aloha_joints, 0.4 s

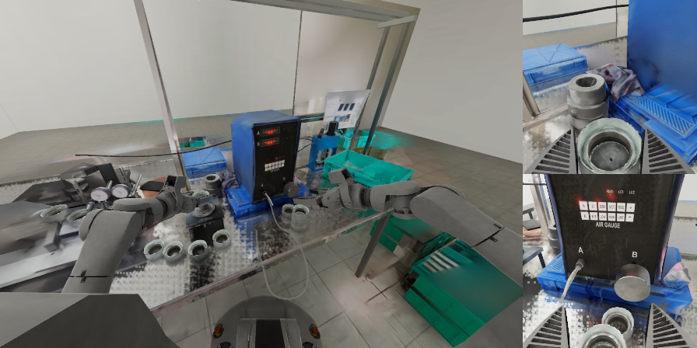R joints -82 -54 -7 -117 47 -40 17, 355 -150 169, 67 56 -48, 64 -77 0, 94. L joints 90 17 -12 -126 -8 58 -20, 378 284 153, 87 -17 -47, -21 -98 -3, 77. Base. Camera -233 27 612, 87 0 -50, 0 -100 0
[1.577, 0.290, -0.206, -2.206, -0.138, 1.017, -0.356, 0.64, -1.436, -0.949, -0.128, -2.046, 0.828, -0.693, 0.301, 0.78, 0.000, 0.000, 0.000]

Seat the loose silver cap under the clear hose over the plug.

[1.584, 0.284, -0.203, -2.183, -0.138, 0.994, -0.355, 0.46, -1.436, -0.949, -0.128, -2.046, 0.828, -0.693, 0.301, 0.79, 0.000, 0.000, -0.001]
